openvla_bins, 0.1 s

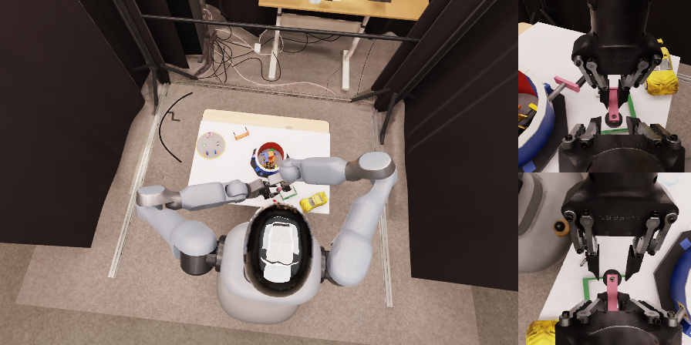R 127 84 1368, -1 32 95, -33 -90 30, 14. L 98 91 1358, 66 3 75, 31 90 -31, 36. Camera 1400, 1 -31 -95

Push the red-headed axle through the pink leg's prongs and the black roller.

128 128 128 128 128 128 0 122 133 128 127 130 137 91
